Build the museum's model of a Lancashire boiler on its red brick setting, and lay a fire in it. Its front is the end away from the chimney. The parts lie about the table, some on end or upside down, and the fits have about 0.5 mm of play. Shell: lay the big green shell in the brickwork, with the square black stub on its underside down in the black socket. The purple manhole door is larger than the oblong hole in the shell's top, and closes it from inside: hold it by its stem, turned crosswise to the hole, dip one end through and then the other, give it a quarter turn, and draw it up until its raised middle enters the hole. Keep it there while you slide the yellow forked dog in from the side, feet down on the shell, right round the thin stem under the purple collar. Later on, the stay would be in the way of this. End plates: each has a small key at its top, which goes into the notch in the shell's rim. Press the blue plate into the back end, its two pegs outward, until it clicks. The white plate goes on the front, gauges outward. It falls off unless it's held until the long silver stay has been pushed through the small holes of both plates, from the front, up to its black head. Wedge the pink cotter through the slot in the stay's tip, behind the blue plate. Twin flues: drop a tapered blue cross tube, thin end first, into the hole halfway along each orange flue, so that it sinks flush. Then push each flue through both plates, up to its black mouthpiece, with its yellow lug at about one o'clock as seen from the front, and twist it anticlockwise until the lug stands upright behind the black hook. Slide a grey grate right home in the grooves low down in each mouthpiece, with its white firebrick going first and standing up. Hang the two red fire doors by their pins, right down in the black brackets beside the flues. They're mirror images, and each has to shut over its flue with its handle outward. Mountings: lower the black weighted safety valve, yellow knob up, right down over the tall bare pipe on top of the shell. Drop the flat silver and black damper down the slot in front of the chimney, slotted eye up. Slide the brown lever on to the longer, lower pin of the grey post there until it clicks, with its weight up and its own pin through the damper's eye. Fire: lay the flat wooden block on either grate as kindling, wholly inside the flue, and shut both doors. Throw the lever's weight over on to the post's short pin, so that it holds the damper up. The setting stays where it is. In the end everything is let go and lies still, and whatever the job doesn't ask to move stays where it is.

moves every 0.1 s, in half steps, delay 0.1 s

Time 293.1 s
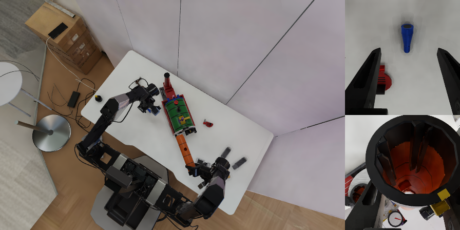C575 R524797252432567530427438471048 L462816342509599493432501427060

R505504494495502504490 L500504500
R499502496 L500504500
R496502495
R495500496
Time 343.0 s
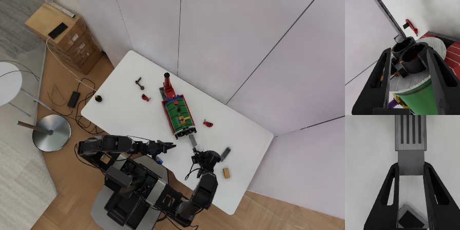C575 R538815277478573564594499534024 L503808283588543519453579540039

L502498493
L501500494
L502500496
hold
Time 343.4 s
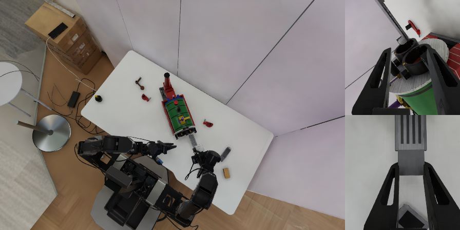C575 R538815277478573564594499534024 L504808282589542518454579541039

hold
R498500504
R498502507500500497490
R497502510
R496502508502500496490
R497500510
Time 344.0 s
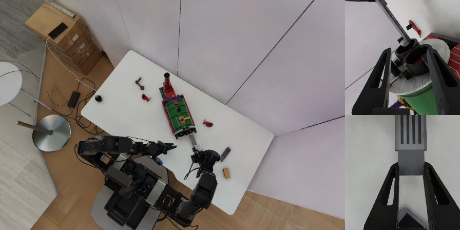C575 R537815278479573565594497534025 L504808281589542518454579541039

R496500511
R498506507
R498510504
R498506507
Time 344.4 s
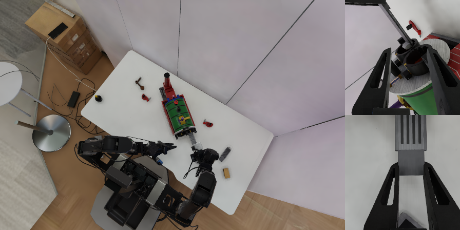C575 R537815280480573565594496534025 L504808281589542518454579541039

R496504508502500499490
R496502508
R496504508
R496504511501498502490
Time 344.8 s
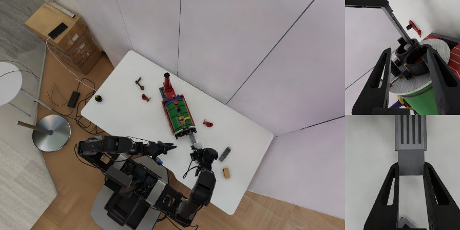C575 R536815281480572566594495533025 L504808281589542518454579541039

R495504514
R497504510
R497502512503500500490
R495502516
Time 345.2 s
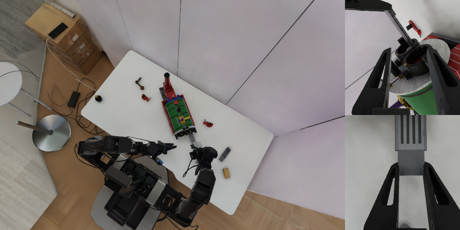C575 R535815283479572566594497534025 L504808281589542518454579541039

R496502515
R495500514
R496500515504500499490
R497500512
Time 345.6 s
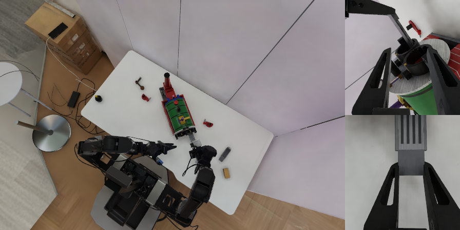C575 R535816285479571567594496533025 L504808281589542518454579541039

R495500514
R495500516
R494500519
R494500519
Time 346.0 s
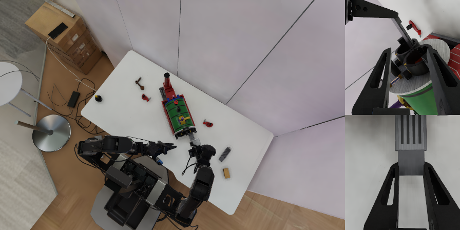C575 R534816287479570568595497533025 L504808281589542518454579541039

R494500519
R494500519
R495500521
R495500521
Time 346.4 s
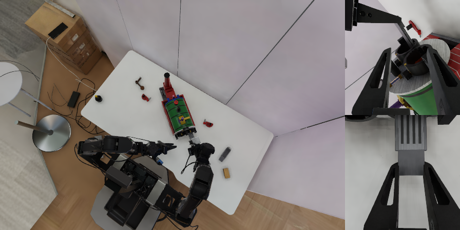C575 R533816289479570568595497532025 L504808281589542518454579541039

R500500500500500500490
R500500500
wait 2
R500502500
R500504500
R498504504
R496504511
R496504511
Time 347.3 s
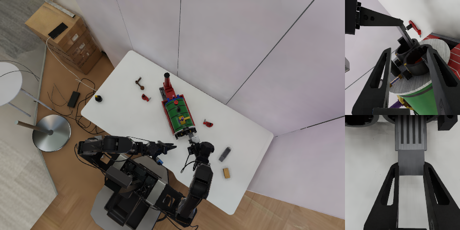C575 R533816291479570568595497532025 L504808281589542518454579541039

R493504515
R495504516500498500490
R495504514
R493504515
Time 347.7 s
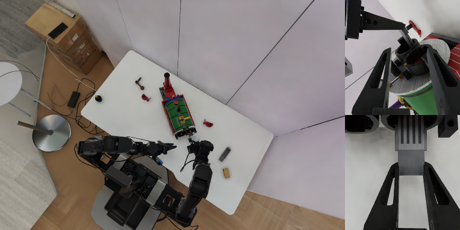C575 R532816293479570568595497533025 L504808281589542518454579541039

R493504515
R494504512
R495504514
R493504515
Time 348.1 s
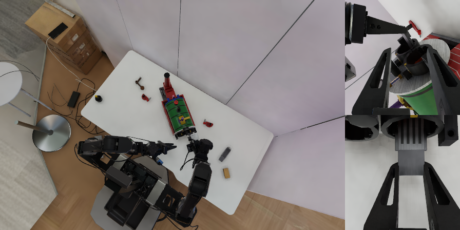C575 R531816294478570568594497533025 L504808281589542518454579541039

R493504515
R494504512
R493504515498498501490
R494504512
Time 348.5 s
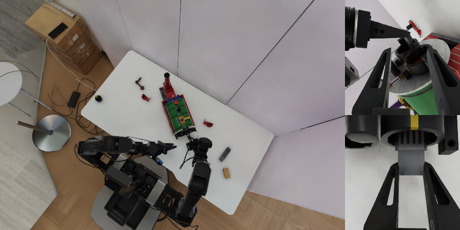C575 R530816297478570568594497533025 L504808281589542518454579541039

R494504512
R494504512
R494504512
R500500500
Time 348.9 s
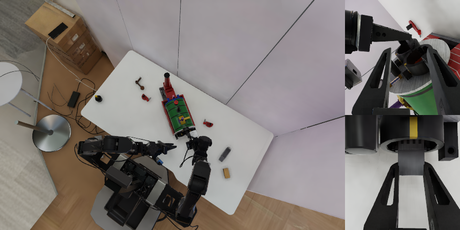C575 R530816298478571567594498533025 L504808281589542518454579541039

hold
hold
hold
hold
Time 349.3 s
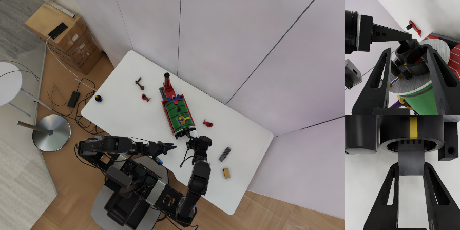C575 R530816298478571567594498533025 L504808281589542518454579541039

R500500500500500500514
R500500500498500501514
R500500500498500501512
R500502500
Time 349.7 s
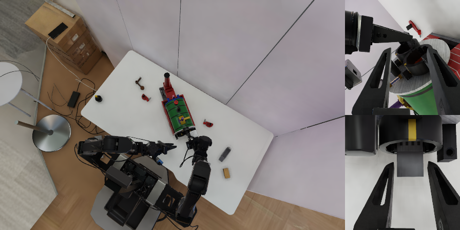C575 R530815298478570568594498533036 L504808281589542518454579541039

hold
hold
hold
hold
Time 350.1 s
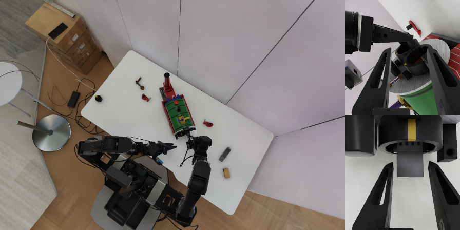C575 R530816298478571567594498533037 L504808281589542518454579541039

hold
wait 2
R505492484
R512484469
R538488450499516498500
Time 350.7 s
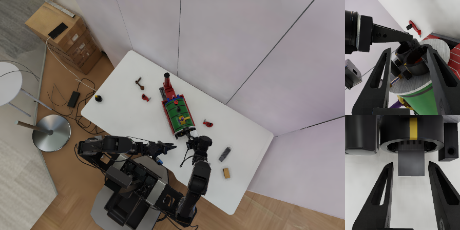C575 R530815297477571567594499534037 L504808281589542518454579541039

R560494440497528500500
R581506428494544499500
R595510423493556500500
R593512417493560500500
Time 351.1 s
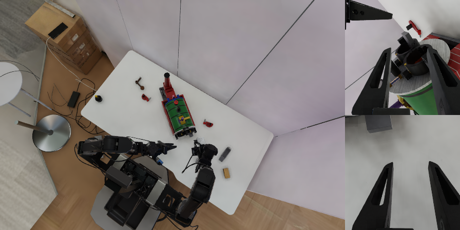C575 R543815286492572568599499513037 L504808281589542518454579541039

R590512414496562501500
R584512411497562502500
R580512406497562502500
R574516408497562500500
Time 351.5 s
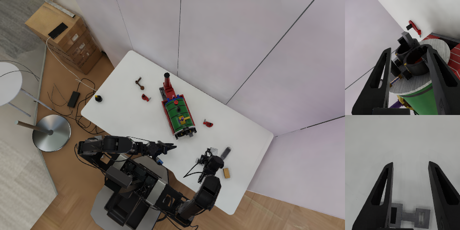C575 R560817270520574564595500470037 L504808281589542518454579541039

R567522409498560501500
R546522434498542501500
R531520457498528501500
R515512484500512500500
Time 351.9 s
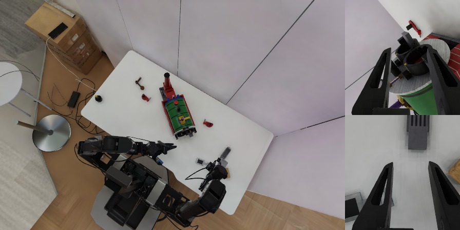C575 R572820256540574553580500439037 L504808281589542518454579541039

R505506494
R502504499
hold
hold
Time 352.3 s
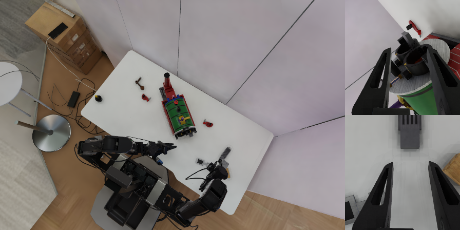C575 R573821255542575552578501437037 L504808281589542518454579541039

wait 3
R506512508500500500510
R513524518500500500510
R518532524500500500506
R518532524
R515528521
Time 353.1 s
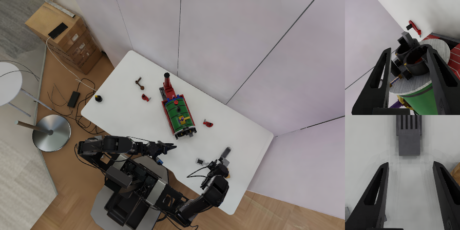C575 R576825257542575552577500437046 L504808281589542518454579541039

R515524517
R512520516
R511516514
R508510511
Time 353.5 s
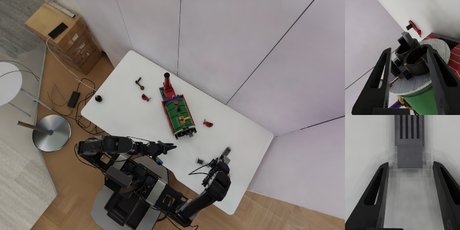C575 R578830260542575552577500437046 L504808281589542518454579541039

R506506508
R504502505
hold
hold
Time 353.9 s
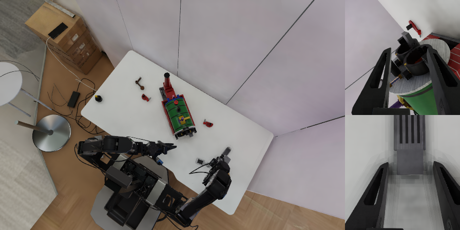C575 R579831261542575552577500437046 L504808281589542518454579541039

hold
R501498502502500499460
R501500502500500500460
R500502500500500500467
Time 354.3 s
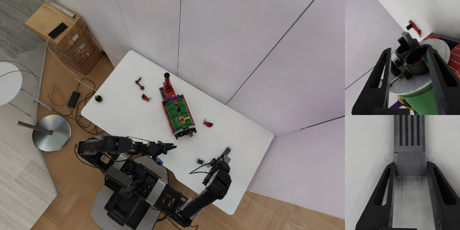C575 R579831262542574552577500437029 L504808281589542518454579541039

R500502500500500500477
R499502498500500500477
R499502498498500501477
hold
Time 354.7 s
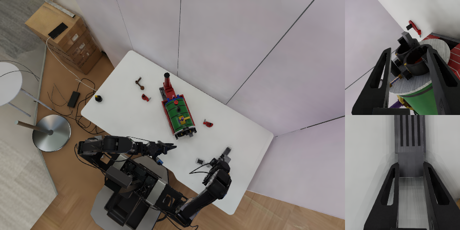C575 R580831262542574552577500437025 L504808281589542518454579541039

hold
hold
hold
R498488501 L491492502489500498500
R497474502502498499490 L482484503479500495500
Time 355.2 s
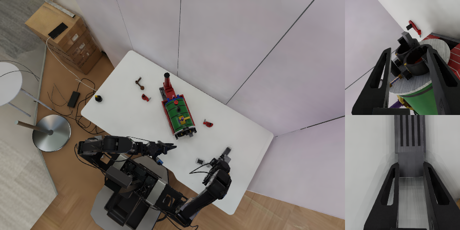C575 R580831262542574552577500437025 L504808281589542518454579541039

R486464508502490499490 L462480503463500497500
R479458513500484497490 L448478506451498501500
R451452518498470497490 L449482508460498502500
R429448525498456497490 L460484507470498503500
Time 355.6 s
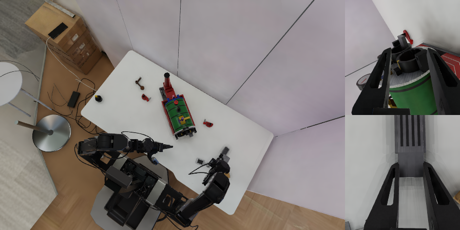C575 R575826262537576553582500443025 L497805280589545506455587519039

R412450525500446497490 L475498503482498503500
R405456520500444497490 L487504502492498503500
R398464510500444497490 L493506500
R396466507502444499490 L496502501
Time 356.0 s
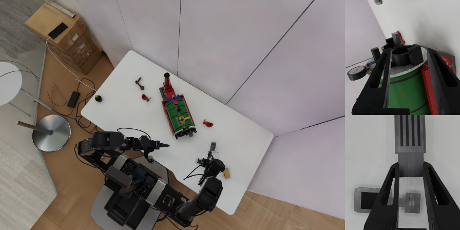C575 R558819266517577561597498476025 L493804280589546502454588509039

R394472504504442499490
R394474504507442500490
R400486512508448501490
R403496520508454504490
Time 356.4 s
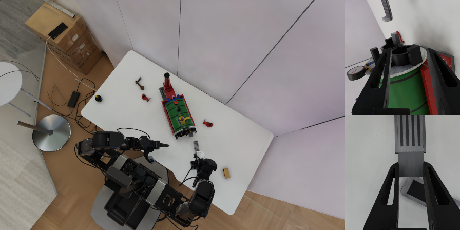C575 R537814267492576564599498515025 L493804280588547502453588509039

R431500528507470502490
R457502529504484502490
R482500526503494500490
R494496522
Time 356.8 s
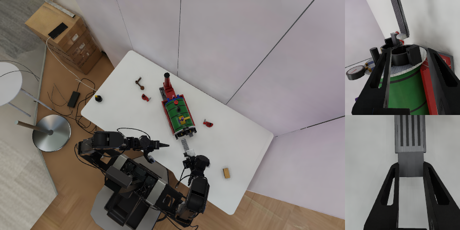C575 R525815270479575563594499533025 L493804280588547501453588508039

R499494513
R500494507
R502496506
R502496506
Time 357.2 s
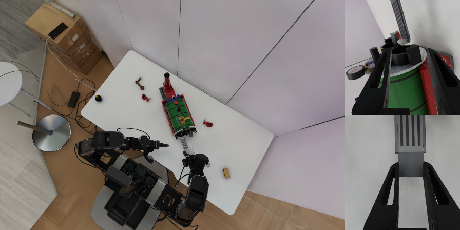C575 R524815272478574563594499534025 L493804280588547501453588508039

R502496506
R501496504
R500498503
hold
R500498503
R498498504503502500490
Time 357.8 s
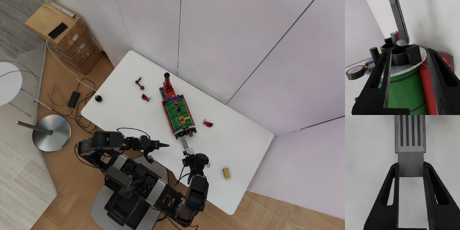C575 R524814273478574564594499534025 L493804280588547501453588508039

R498498504
hold
R499504496
R499502496
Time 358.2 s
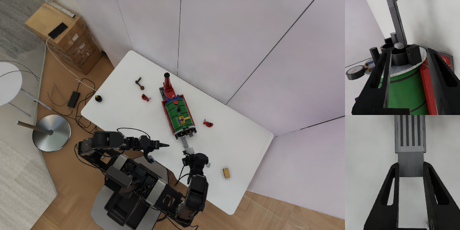C575 R524813274479572566594498533025 L493804280588547501453588508039

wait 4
R500500503
R499500506
R499500508500500497490
R497500510
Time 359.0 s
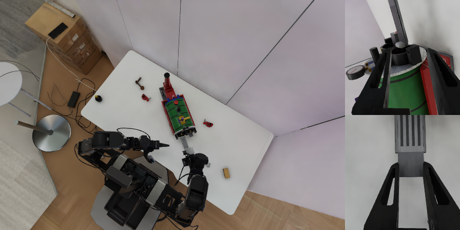C575 R524814273479573565595498533025 L493804280588547501453588508039

R496500511
R497500510
R498502511
R497506510
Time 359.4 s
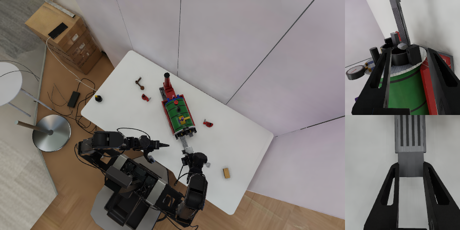C575 R524815274480573565594497533024 L493804280588547501453588508039

R497504512
R496500515
R500500500500500500490
R500500500
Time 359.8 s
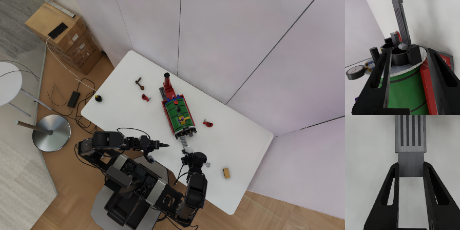C575 R523816275480574564595498532025 L493804280588547501453588508039

hold
hold
hold
hold
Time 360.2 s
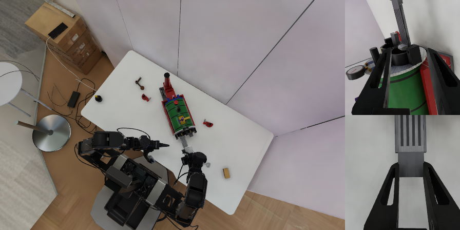C575 R523815275480573565595498532025 L493804280588547501453588508039

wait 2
R500498500
R502496496
R504494489
R504496489
R503498490
R501500492
R501500494
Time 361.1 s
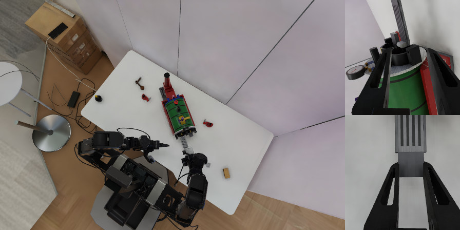C575 R524815273480574564595498532024 L493804280588547501453588508039

hold
hold
hold
R501494502497498500490
R501492504
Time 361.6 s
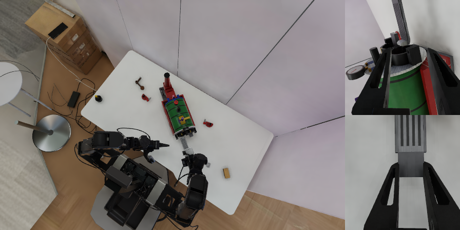C575 R524816272480574564595498532024 L493804280588547501453588508039

R503488510497498500490
R503488510
R502492506
R501496504
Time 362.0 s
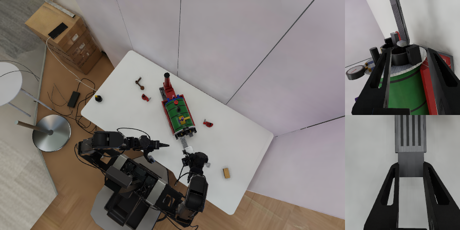C575 R524814273479576562594499533024 L493804280588547501453588508039

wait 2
R498502501
R498504501497500500490
R498506504
R497506510499500496490
R496506508
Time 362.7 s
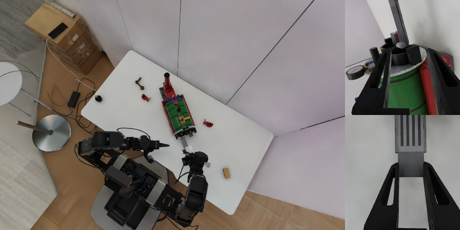C575 R524814274479576562594499533024 L493804280588547501453588508039

R494504509
R496506508
R498508507
R497508510
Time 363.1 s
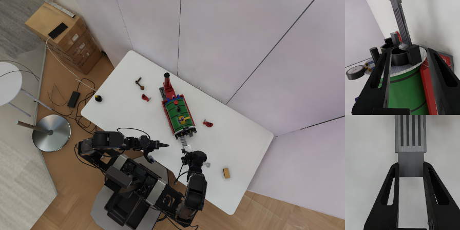C575 R523815275480576562594497534024 L493804280588547501453588508039

R500500500
R500500500
hold
hold
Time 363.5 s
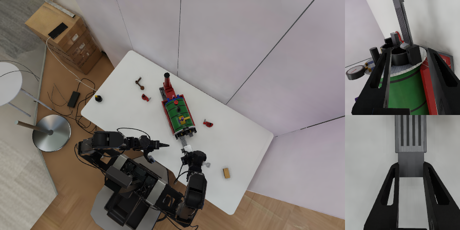C575 R523816274480577561594497533024 L493804280588547501453588508039

hold
hold
hold
R501498502
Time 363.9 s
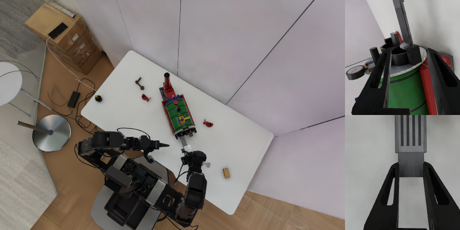C575 R523816274480577561594497533024 L493804280588547501453588508039

R502496496
R503494490
R503496488
R504500485
R502504489
R501502494
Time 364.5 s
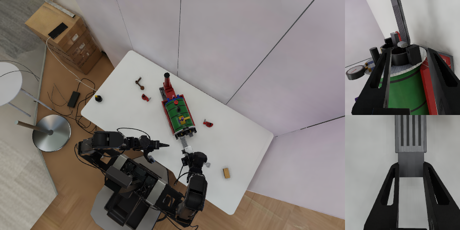C575 R524815273481576562594497533024 L493804280588547501453588508039

hold
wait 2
R500498500
R501494504497500500490
R501492504
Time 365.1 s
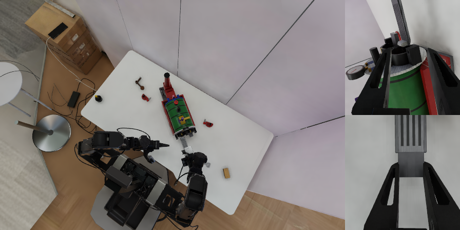C575 R524815273480577561594498533024 L493804280588547501453588508039

R502490509500498500490
R502494506
R501496504
R502496503
